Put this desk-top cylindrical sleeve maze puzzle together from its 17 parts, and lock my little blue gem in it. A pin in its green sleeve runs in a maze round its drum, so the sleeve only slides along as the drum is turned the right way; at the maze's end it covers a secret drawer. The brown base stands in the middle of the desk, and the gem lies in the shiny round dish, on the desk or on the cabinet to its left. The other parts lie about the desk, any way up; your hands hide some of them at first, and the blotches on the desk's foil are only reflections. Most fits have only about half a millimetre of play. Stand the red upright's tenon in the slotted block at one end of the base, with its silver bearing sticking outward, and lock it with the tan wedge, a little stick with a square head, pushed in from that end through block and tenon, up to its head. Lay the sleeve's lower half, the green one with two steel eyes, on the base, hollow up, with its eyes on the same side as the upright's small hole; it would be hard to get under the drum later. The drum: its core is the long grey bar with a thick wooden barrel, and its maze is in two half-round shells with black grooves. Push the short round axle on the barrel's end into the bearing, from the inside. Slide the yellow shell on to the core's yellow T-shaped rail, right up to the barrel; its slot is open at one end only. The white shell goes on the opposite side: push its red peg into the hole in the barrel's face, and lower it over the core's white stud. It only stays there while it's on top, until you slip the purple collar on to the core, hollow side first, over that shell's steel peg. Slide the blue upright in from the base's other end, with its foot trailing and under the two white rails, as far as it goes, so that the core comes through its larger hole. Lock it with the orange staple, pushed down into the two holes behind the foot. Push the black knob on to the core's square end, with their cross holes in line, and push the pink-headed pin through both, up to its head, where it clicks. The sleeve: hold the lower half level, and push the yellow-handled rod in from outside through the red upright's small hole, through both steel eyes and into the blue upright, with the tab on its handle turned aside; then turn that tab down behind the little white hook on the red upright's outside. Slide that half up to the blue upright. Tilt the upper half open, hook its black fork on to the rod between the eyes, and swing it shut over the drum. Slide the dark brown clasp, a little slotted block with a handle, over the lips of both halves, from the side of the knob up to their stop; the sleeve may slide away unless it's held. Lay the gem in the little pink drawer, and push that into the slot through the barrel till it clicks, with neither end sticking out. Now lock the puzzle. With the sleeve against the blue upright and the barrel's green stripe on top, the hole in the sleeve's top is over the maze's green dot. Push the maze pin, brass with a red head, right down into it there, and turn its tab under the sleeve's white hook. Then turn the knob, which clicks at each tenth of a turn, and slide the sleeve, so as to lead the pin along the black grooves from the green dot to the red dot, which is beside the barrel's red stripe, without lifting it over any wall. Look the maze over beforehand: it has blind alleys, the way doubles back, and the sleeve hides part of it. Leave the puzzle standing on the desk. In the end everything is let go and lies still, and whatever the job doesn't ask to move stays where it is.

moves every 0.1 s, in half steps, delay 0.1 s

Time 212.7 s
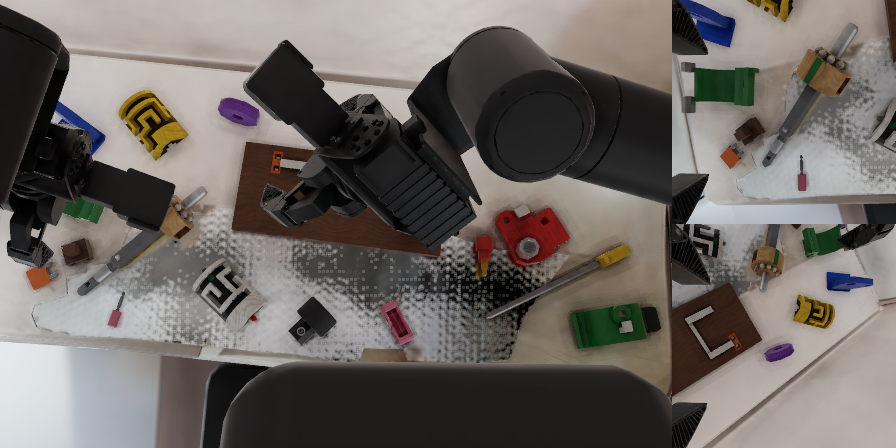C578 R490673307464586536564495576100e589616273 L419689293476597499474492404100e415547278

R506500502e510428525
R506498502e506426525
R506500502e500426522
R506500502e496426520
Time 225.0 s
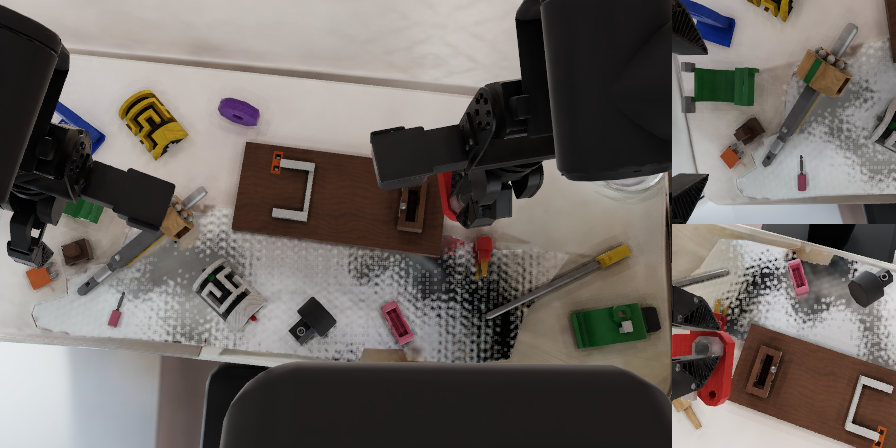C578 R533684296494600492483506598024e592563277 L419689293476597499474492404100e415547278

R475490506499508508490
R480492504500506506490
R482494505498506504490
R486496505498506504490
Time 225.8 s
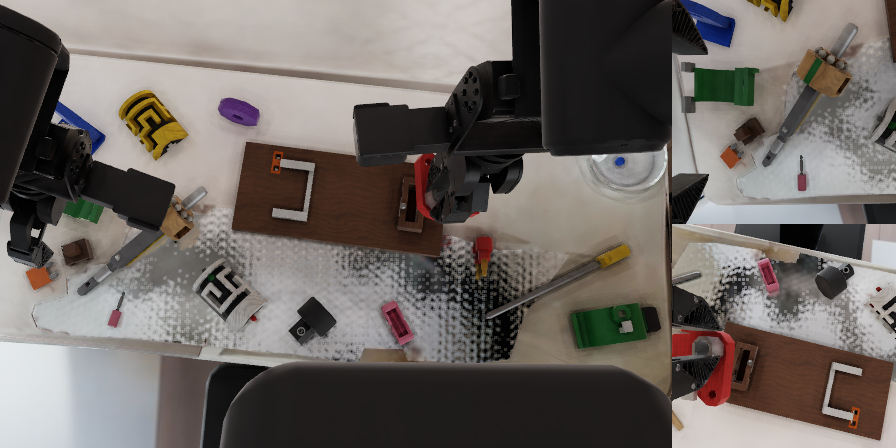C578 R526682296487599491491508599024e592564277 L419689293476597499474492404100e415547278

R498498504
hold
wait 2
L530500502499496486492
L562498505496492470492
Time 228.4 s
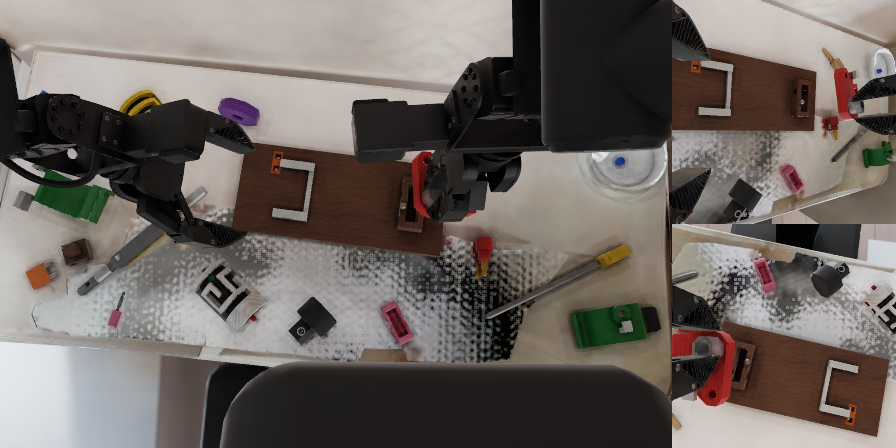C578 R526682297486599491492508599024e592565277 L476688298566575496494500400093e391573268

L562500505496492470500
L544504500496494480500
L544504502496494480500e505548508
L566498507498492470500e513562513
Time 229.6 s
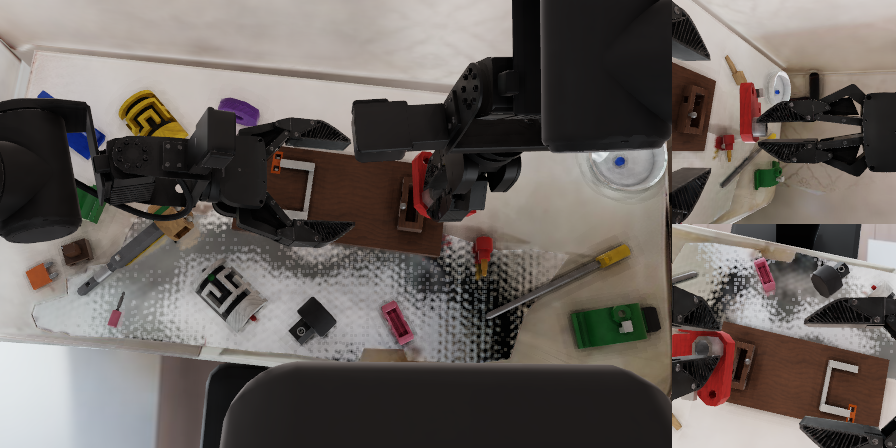C578 R526682297486599491492508599024e592565277 L508686300595532503505495400093e400602276

L522504500497496490500
L524498504499496488500
L526500500499498488500
L520502502499498492500
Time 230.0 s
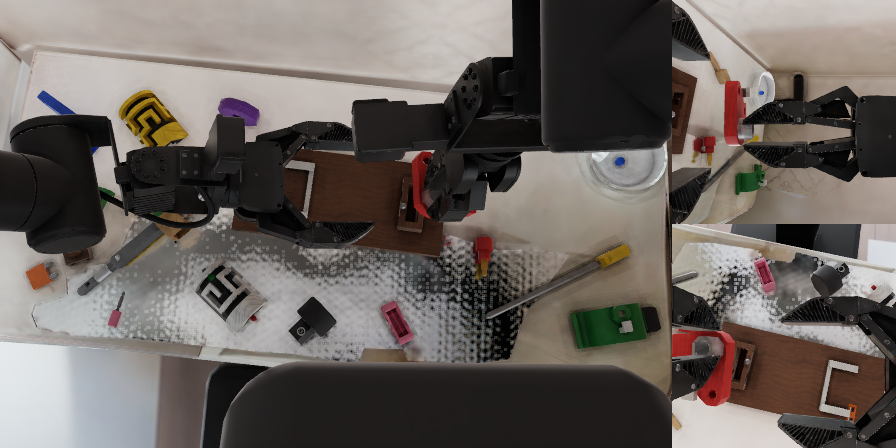C578 R526682297486599491492508599024e592565277 L513686301597523505507493401093e404608277

L516502501499498492500
L516500501499498492500
L516502499498498494500
L516500499498498494500
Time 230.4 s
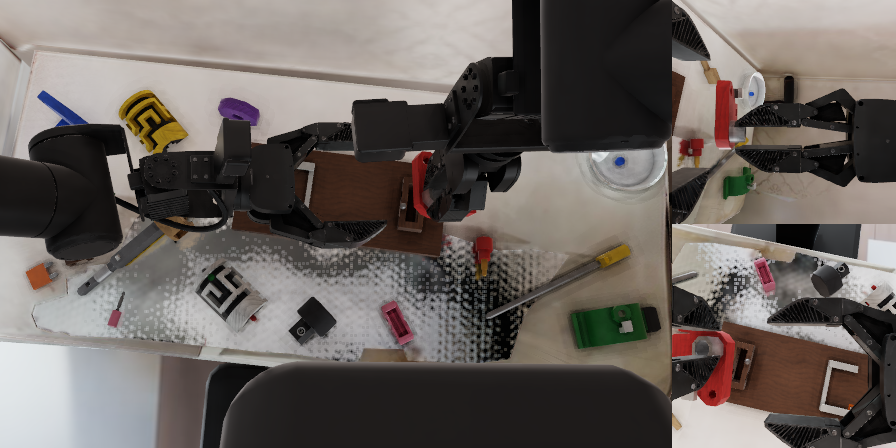C578 R526682297486599491492508599024e592565277 L516686301598518506508492401093e407613277

L510500503500498494500
L504502502
hold
hold
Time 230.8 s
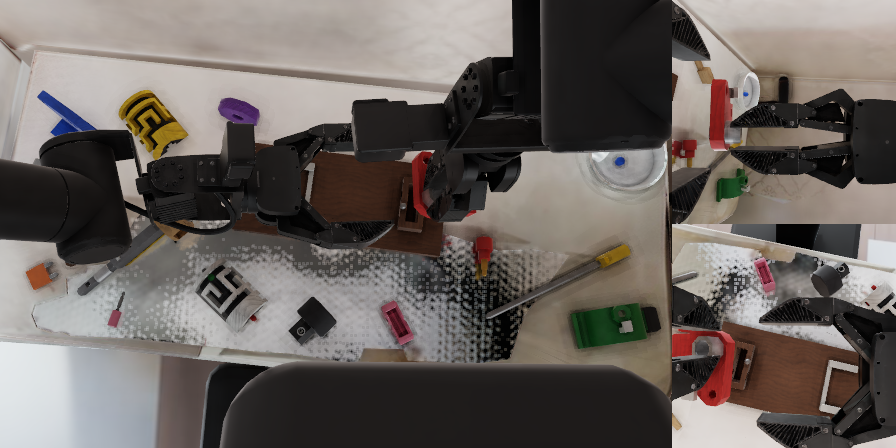C578 R526682297486599491492508599024e592565277 L518686301599515507509492401093e409616277

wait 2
L522502500
L540506499500502498500
L544506498
L524506500500502498500
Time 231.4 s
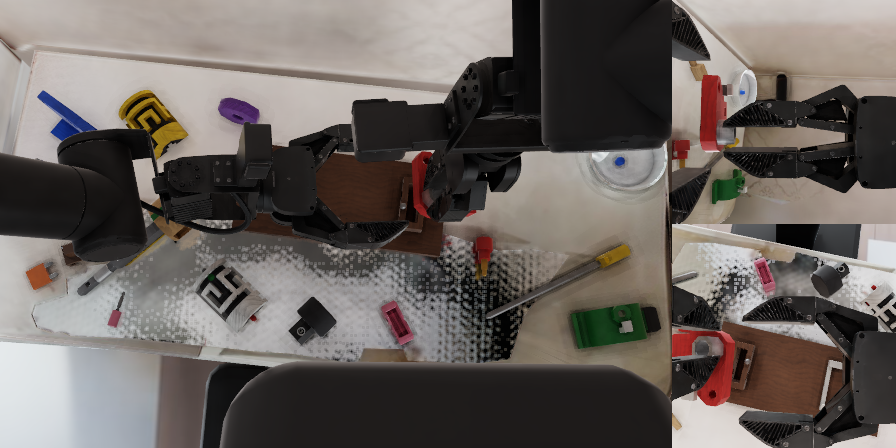C578 R526682297486599491492508599024e592565277 L523686301599514507508492401093e412617278

L518504501
L518504501
L520502502
L512502503
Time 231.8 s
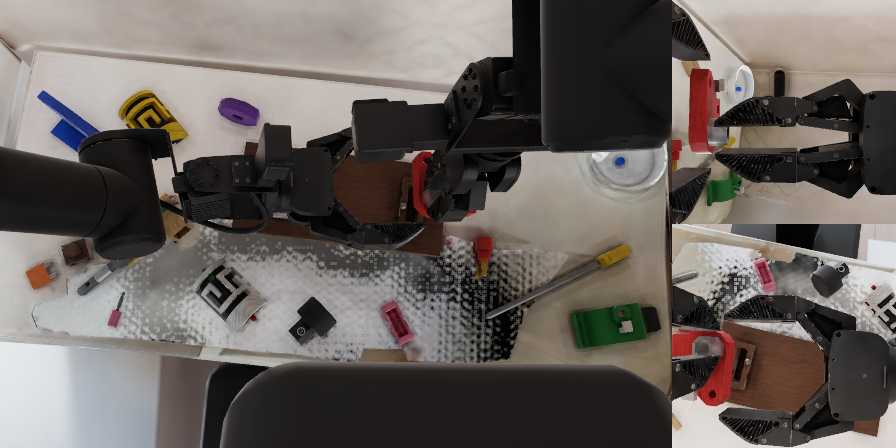C578 R526682297486599491492508599024e592565277 L527687301599513506507492401093e415619279

L512504503
L512504503
L514502501
L514502503
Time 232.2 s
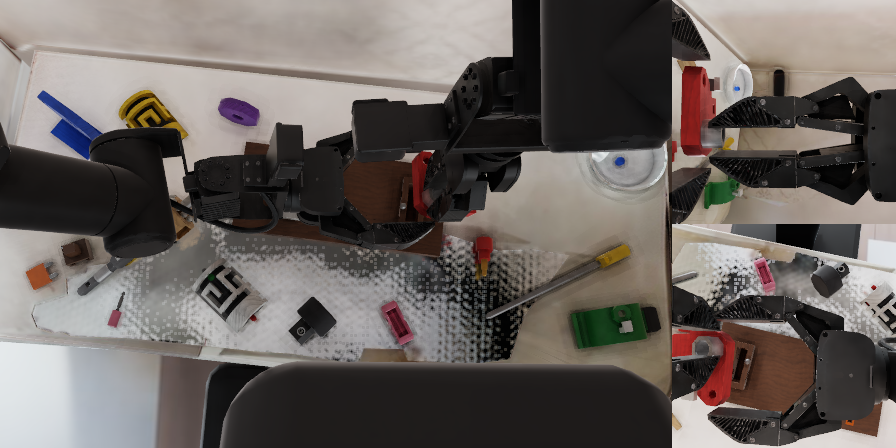C578 R526682297486599491492508599024e592565277 L530687301599513506507492401093e417620280

L510502501
L504502502
hold
L500502500502500500460
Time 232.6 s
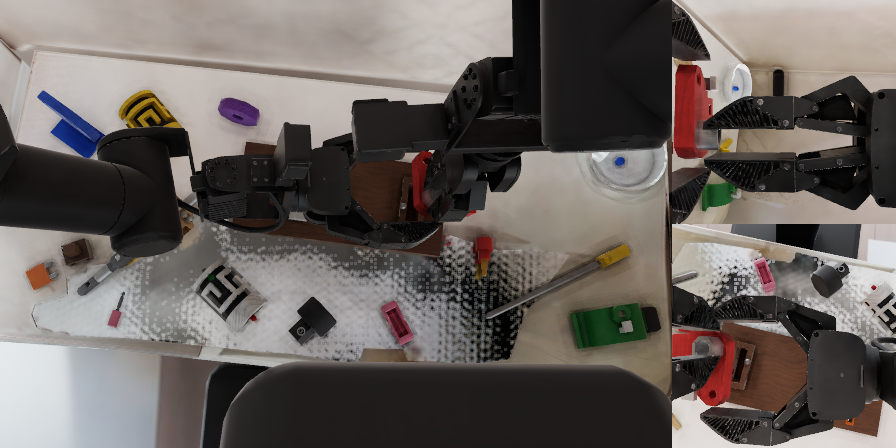C578 R526682297486599491492508599024e592565277 L531687301599513506507492401093e418620280

L500502500502500500460
L500500500500500500460
L500500500500500500460
L500500500500500500460
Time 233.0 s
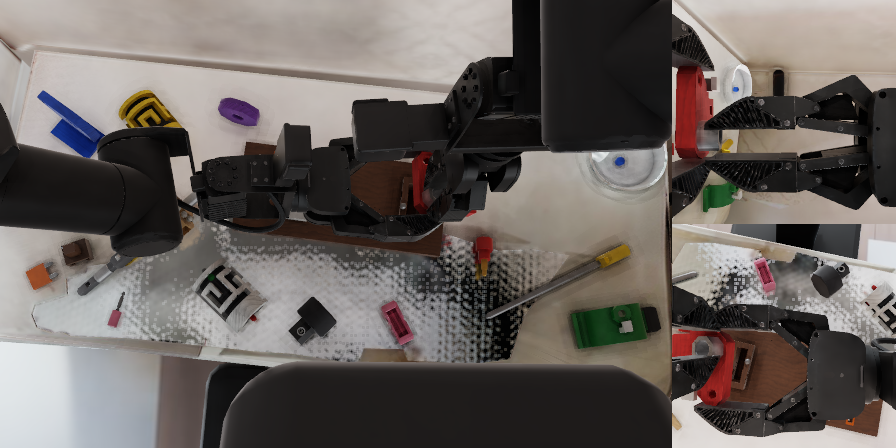C578 R526682297486599491492508599024e592565277 L531688301599513506507493401078e418620280

L500500500500500500460
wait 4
R500500500500500500514
R500500500500500500514
R500500500500500500512
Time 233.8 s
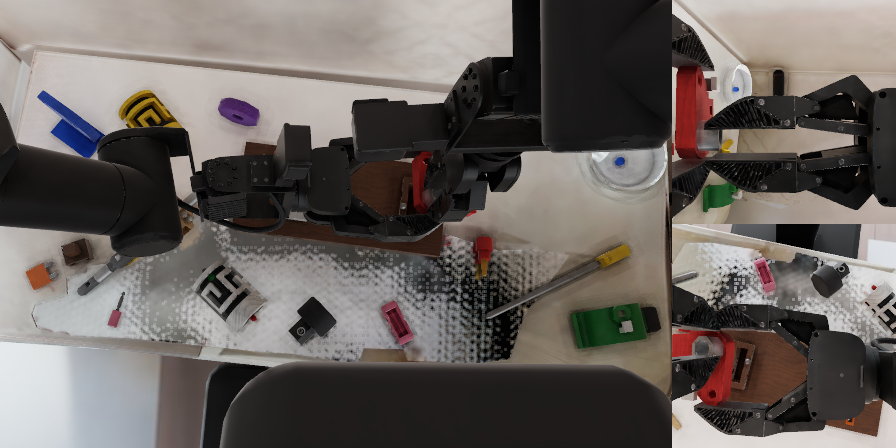C578 R526682297486599491492508599028e592565277 L531688301599513506507493401078e418620280

R500500500500500500505
hold
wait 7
R506456504
R513412509
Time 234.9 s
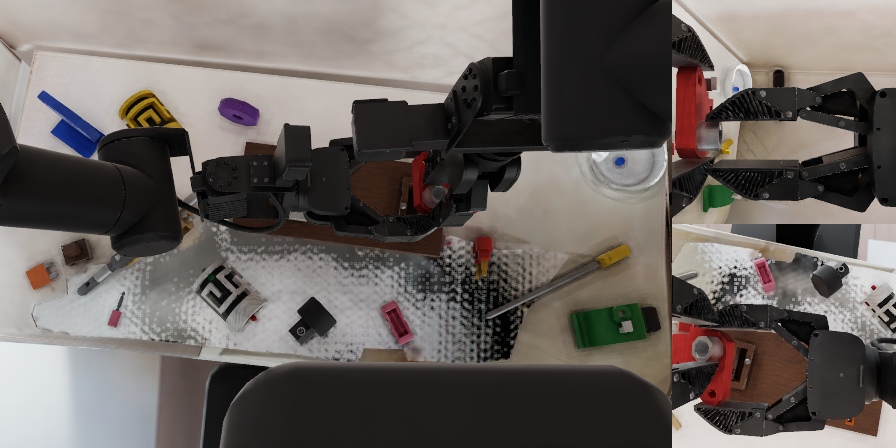C578 R526680296486598489492510599036e593563276 L531688301599513506507493401078e418620280

R525440508508514495540
R539492495513526487540
R542530473511528485540
R538542475511528485537
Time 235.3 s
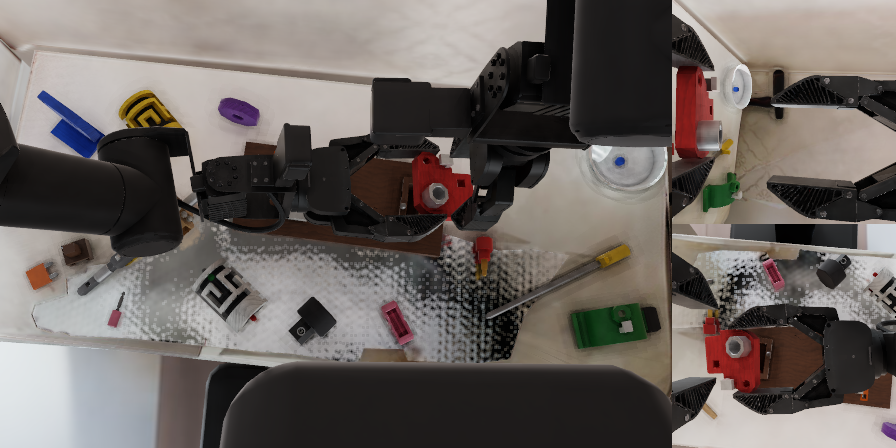C578 R532673297491600498505502600069e595559274 L531688301599513506507493401078e418620280

R541548469511528485525
R543550469511528483515
R546550458511528485505
R544550451515526487500
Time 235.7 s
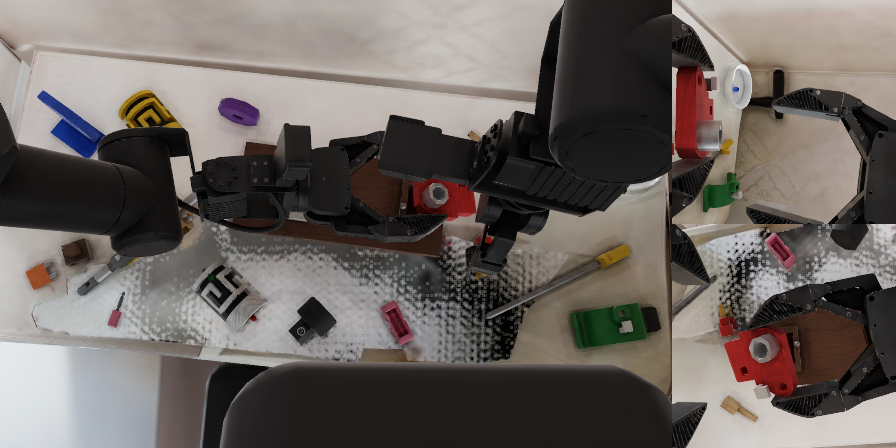C578 R540681293502599510526489596100e595564276 L531688301599513506507493401078e418620280

R531532460507516491500
R530530454507514493500
R534532457517518491500
R535534445509514491500
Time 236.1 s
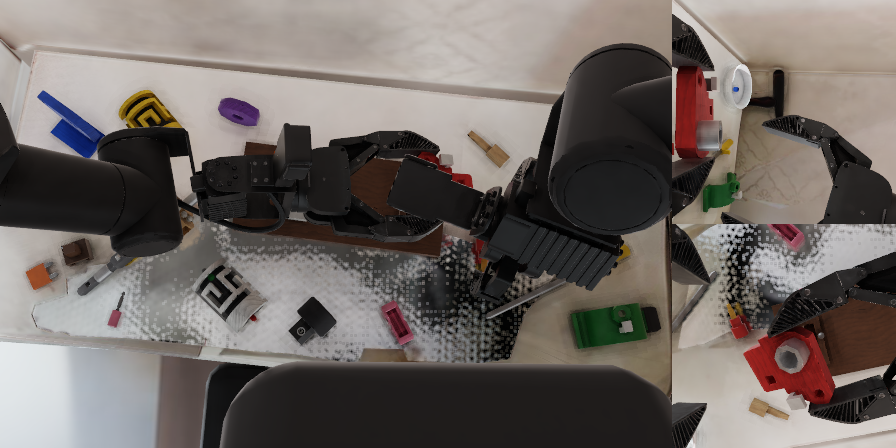C578 R546688288511597521539477589101e596569276 L531688301599513506507493401078e418620280

R532532448509514493500
R532530454513516493500
R533532444509514493500
R517520463502508494500
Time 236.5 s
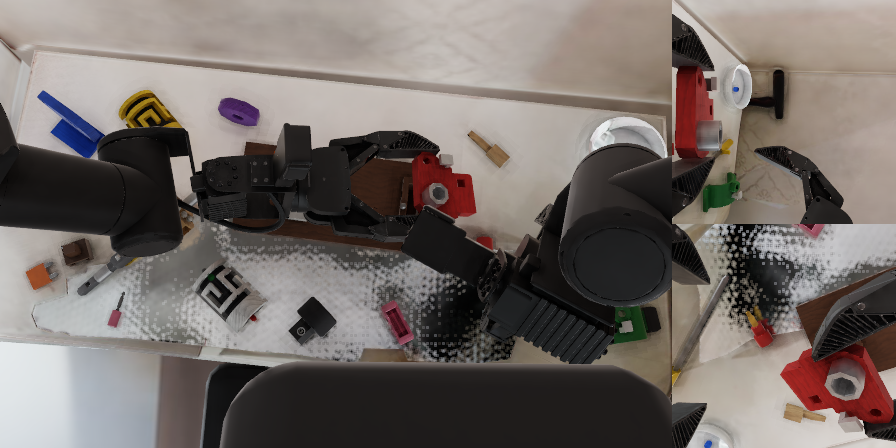C578 R552693280519594529547465581101e599577276 L531688301599513506507493401078e418620280

R515516469502506496500
R514514477506508496500
R517518469502508496500
R514514475502506496500e490512505
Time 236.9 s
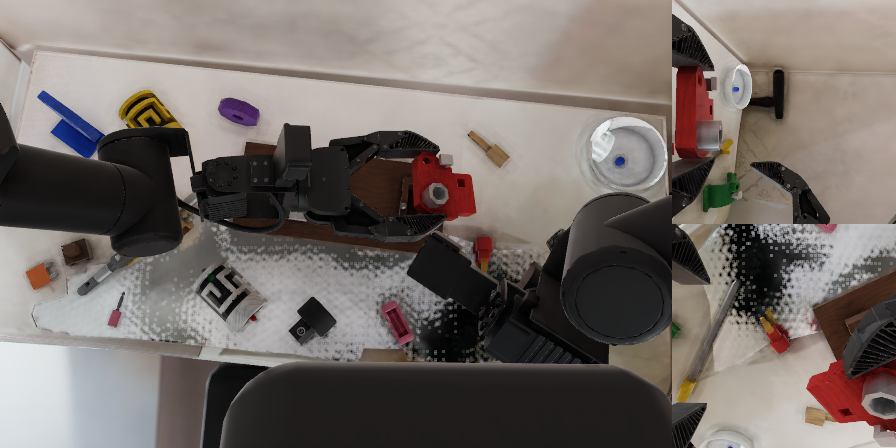C578 R556696276523592532551460577101e599583276 L531688301599513506507493401078e418620280

R512512481502504496500e487504507
R509508483502502496500
R509508487504502498500
R507510483502502498500
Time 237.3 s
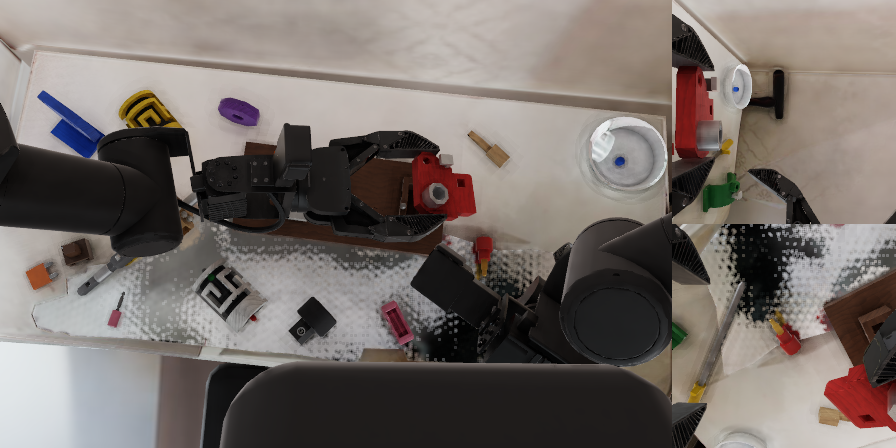C578 R557698273526590534553457573101e598585277 L531688301599513506507493401078e418620280

R510510481500504498500e481500511
R505506486e475490514
R504502494
hold
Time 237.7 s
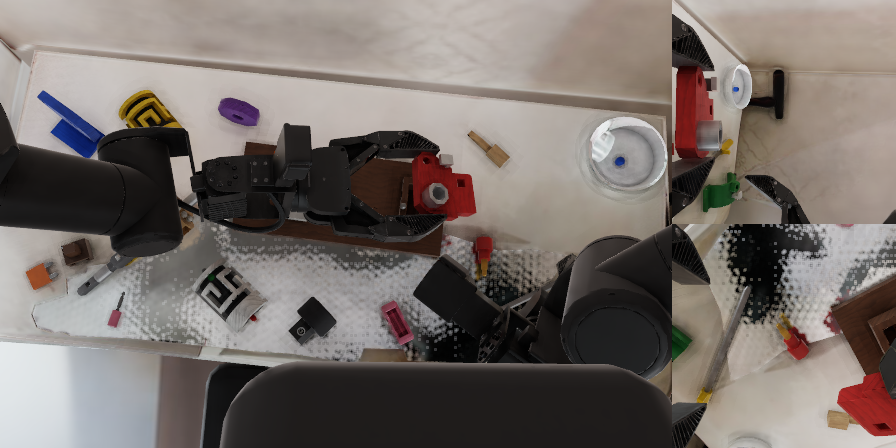C578 R559699271527590535554456572101e596585278 L531688301599513506507493401078e418620280

hold
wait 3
L498502500501502514490
L496504502502506530490
L496494506505508535490
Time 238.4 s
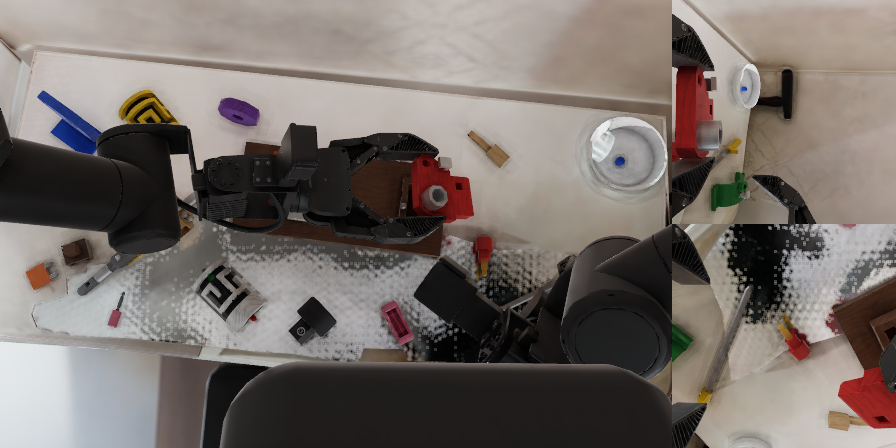C578 R559699271527590534553456572101e595585278 L531690301598521505507493400078e417616281

L495492508505508535490
L494496504503508534490
L494496504503506534490
L496496502505506535490
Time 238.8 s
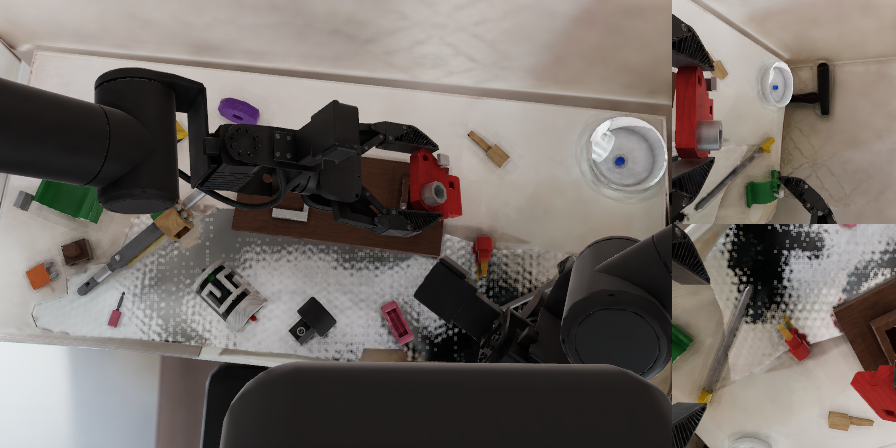C578 R559699271527590534553456572101e595585278 L529690302589545501503496400078e417600288

L496496502505508535490
L496496502505508535490
L496496504505508535490
L496498502503508534490
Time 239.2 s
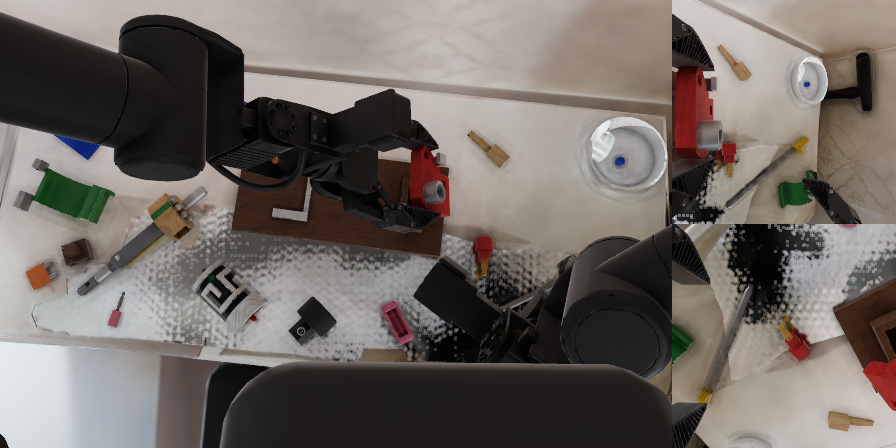C578 R559699271527590534553456572101e595585278 L528691302575567499499499400078e423586292

L498496504503508534490
L498496504505510535490
L498496504505510535490
L496498504505508537490
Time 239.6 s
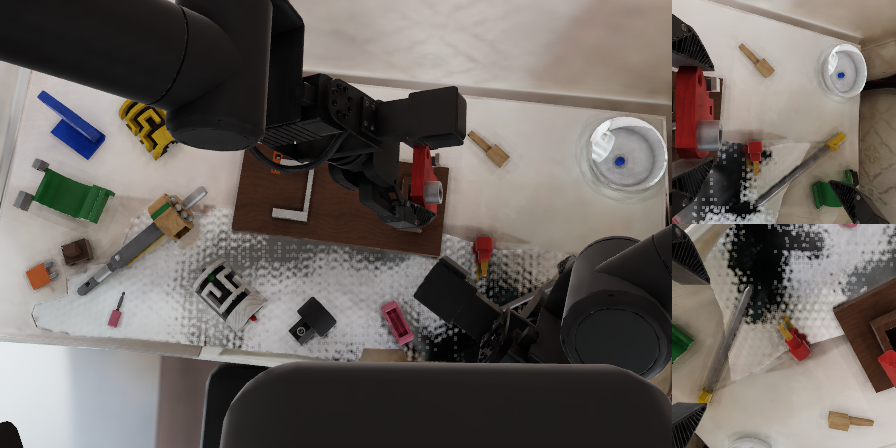C578 R559699271527590534553456572101e595585278 L526692302555583496494500400078e434574295

L497498508505508535490e562478503
L499502508505508535490e558496503
L502508504503506532490
L506514496501504518490
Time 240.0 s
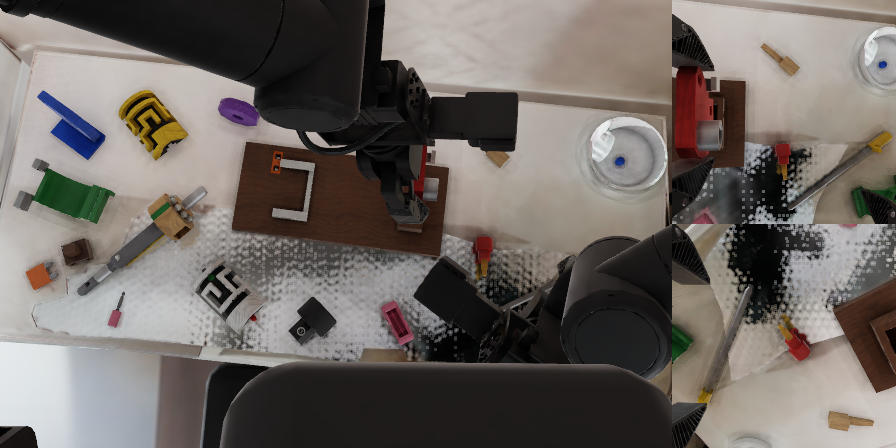C578 R559699271527590534553456572101e595585278 L524693304531595497489500401078e447570296

L502514502
L496518502e481538507
L496518500e477546506
L504516496
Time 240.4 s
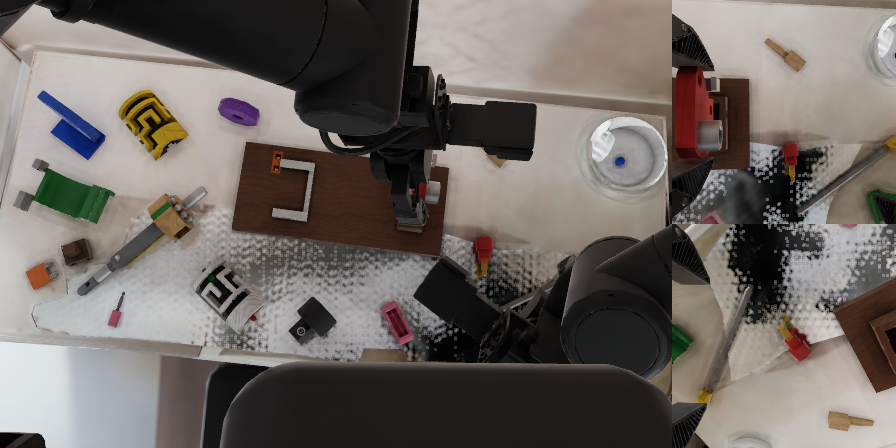C578 R559699271527590534553456572101e595585278 L524695304526597497487500401078e451573296

L504516498
L500512500
L500506500e492522501
Le492518501
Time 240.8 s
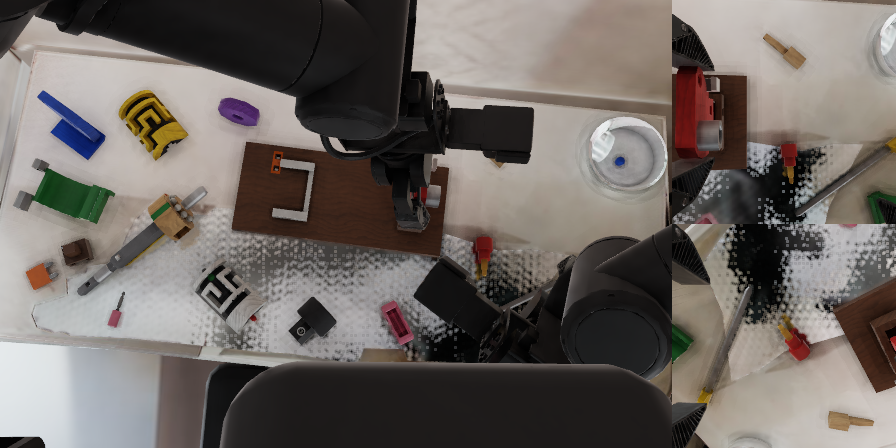C578 R559699271527590534553456572101e595585278 L524698303526597497487500401078e450577297

hold
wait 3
L498504498
L498506494498502502490
L498506496
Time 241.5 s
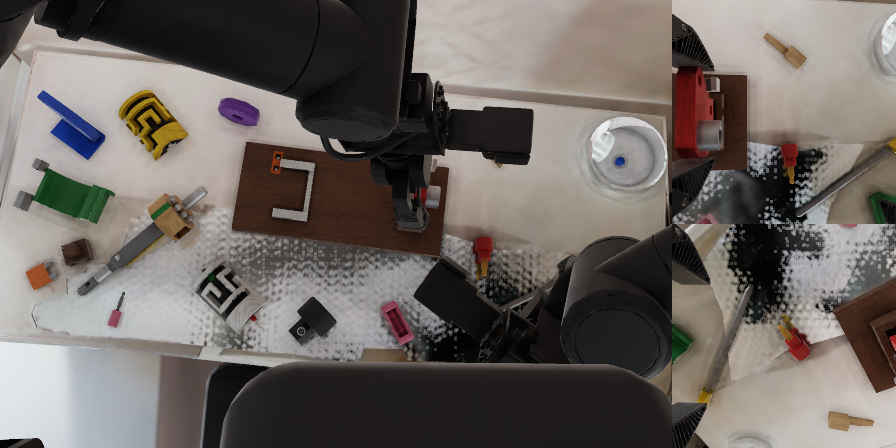C578 R559699271527590534553456572101e595585278 L524698303526596496487500401078e449579297

L498508500e490524501
L496512500e486532501
L502514496
L502516496
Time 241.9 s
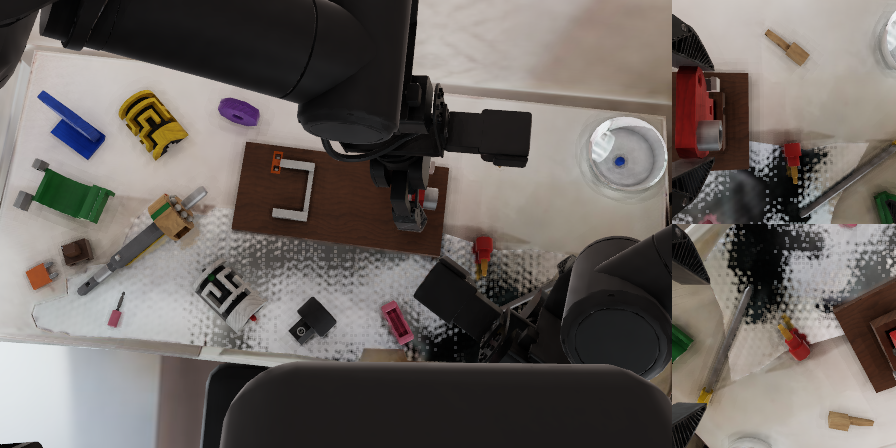C578 R559699271527590534553456572101e595585278 L524700303525597496487499401078e448583297

L500512500
L498512498e492526499
L500514500e490530499
L500516498
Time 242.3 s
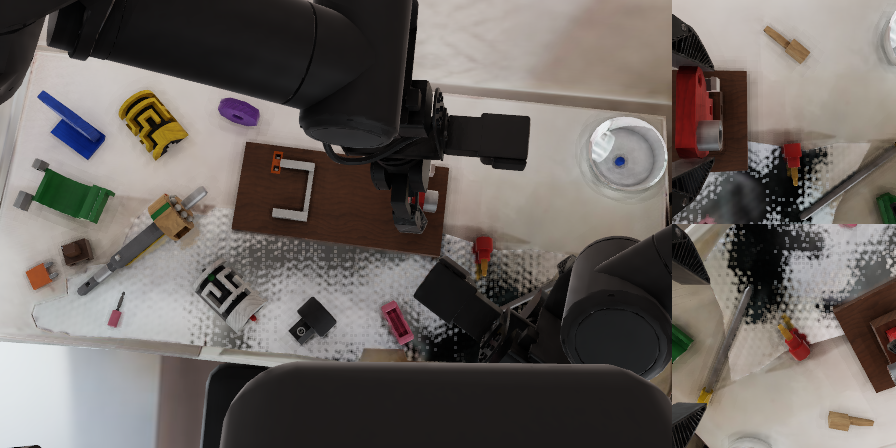C578 R559699271527590534553456572101e595585278 L524702303525597496487499401078e447586297

L500512498
L498512500
L498516500
L498518498e494528498
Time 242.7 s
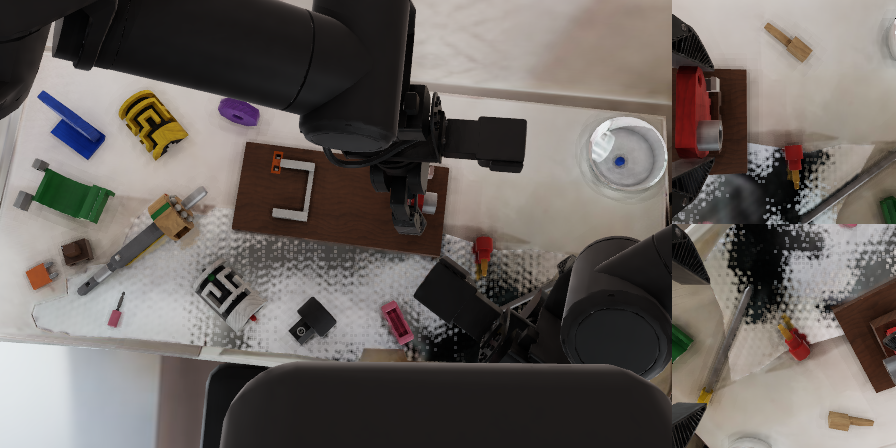C578 R559699271527590534553456572101e595585278 L524705303526597496487499401078e447589297

L498512498e492528497
L500508498
L498504498
hold
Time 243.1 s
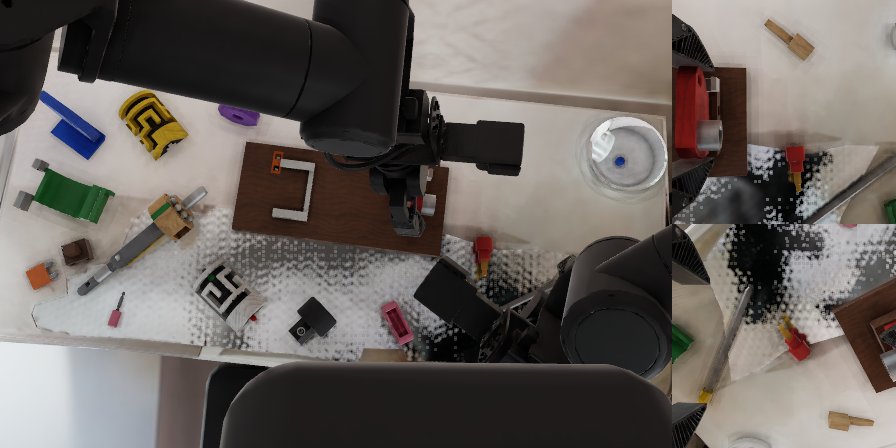C578 R559699271527590534553456572101e595585278 L524706303525597496487499401078e446592296

hold
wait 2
L498502498500500500516
L500502500500500500516
L500502500500500500514
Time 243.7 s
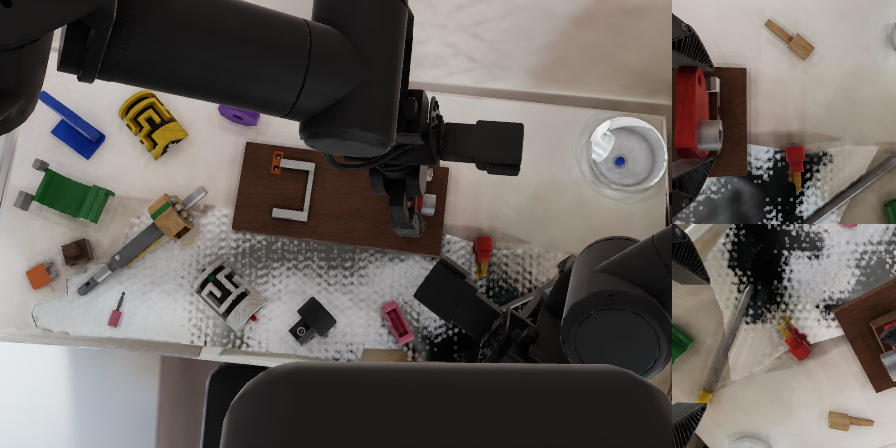C578 R559699271527590534553456572101e595585278 L524706303526597496487499401082e446592296

L500500500500500500507
hold
hold
hold
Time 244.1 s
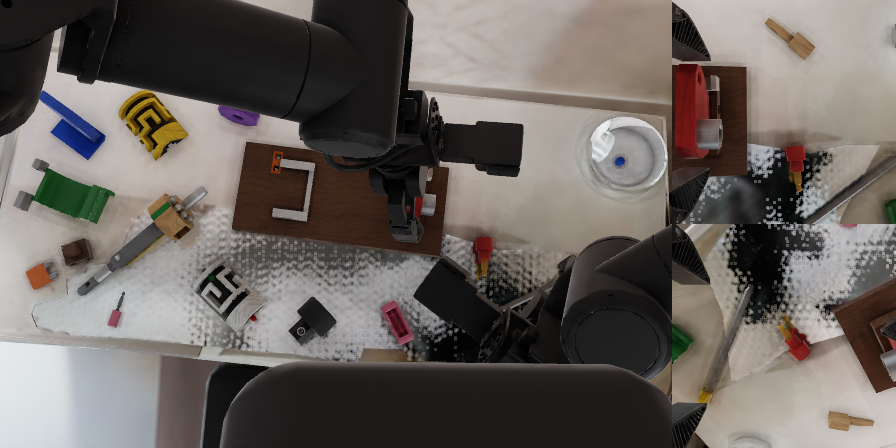C578 R559699271527590534553456572101e595585278 L524707303526597496487499401092e445592296

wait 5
R500500506500488498460 L488472503
R499500512498476496460 L478444504
R501498516496474494460 L477432508
R500498520496476494460e467468513 L461450505502496494508
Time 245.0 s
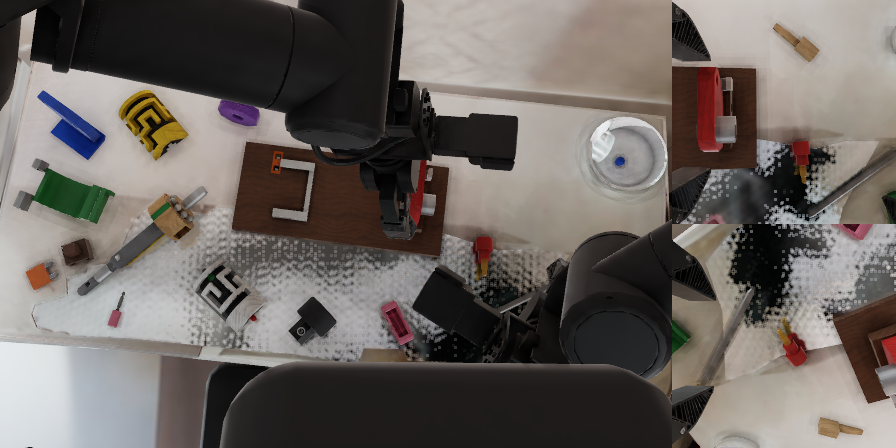C578 R558699271525590536545457578070e593583279 L521700303525597495487499401092e441589296

R498498522498474496469e469468514 L442468503501494488508e407486483
R500498522498474496480 L432480503499494490507
R503498518496476494491 L432484501499496490500
R500498520498474494500 L432484501501496488500
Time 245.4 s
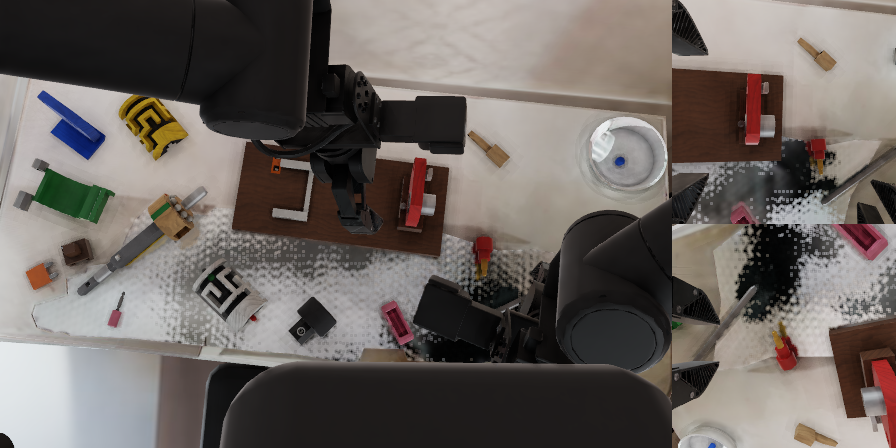C578 R558699274521590537529458586034e588578281 L510694303532595497490500400100e425585293

R500498520498474496500 L430486500499494490500
R503500518496474496500e500492498 L430486498499494490500
R500498520496474494500e502494498 L430486502501494488500
R496500520498476496500 L430488500499494488500
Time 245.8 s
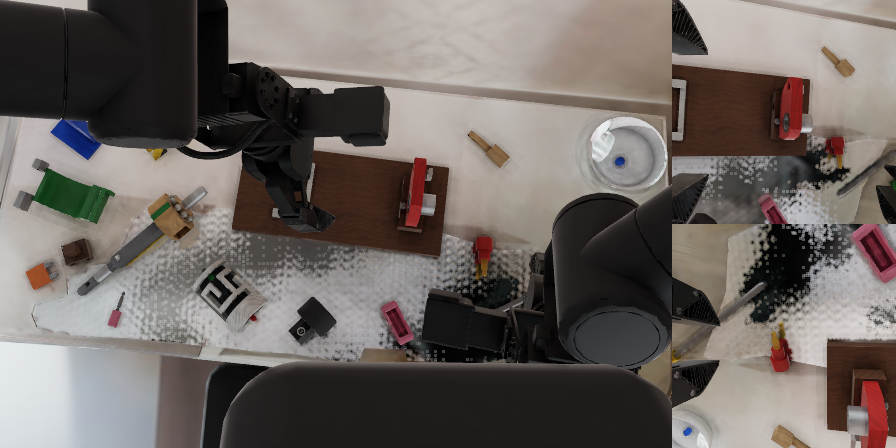C578 R558699277517591538510460591033e586575282 L496691304540592498494500400100e407583284

R496498520498476498500 L430488498499494490500
R501498518496474496500 L428488500501494490500
R501498518496476494500 L432486501501494488500
R498498520496470494500e502492498 L460492501498496494500
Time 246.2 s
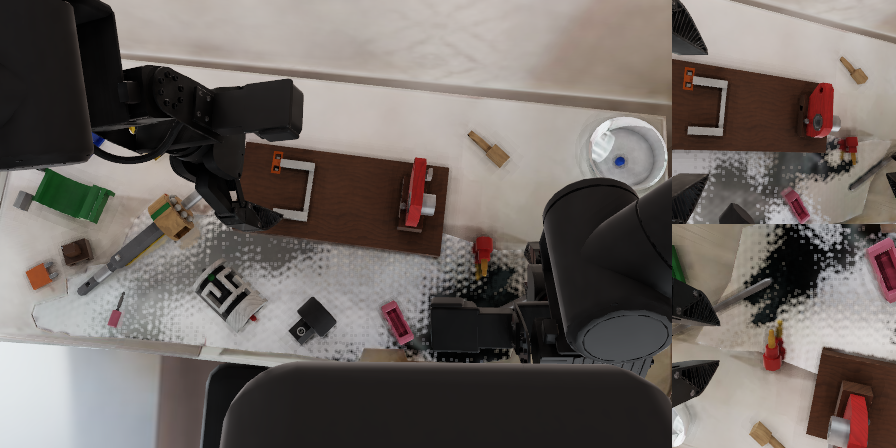C578 R557699281512592538492462592033e585572282 L482689304547588499497501400100e393583272

R498498524496464494500e508490495 L488498501
R498498522496464494500
R500498524494462494500
R502498522494462494500
